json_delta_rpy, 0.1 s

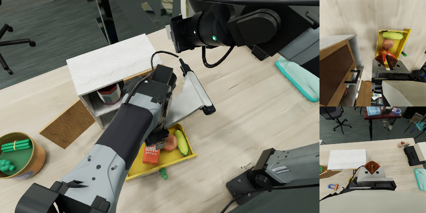R 375 -154 327, 75 -6 -66, -8 -100 0, 0. L 249 -15 84, 4 -2 -100, -99 12 -4, 19. Camera 66 58 659, 41 -21 -89, -46 -89 0

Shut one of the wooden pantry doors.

{"left": {"position": {"x": -0.8, "y": 0.7, "z": -1.2}, "grip": 0.13}}
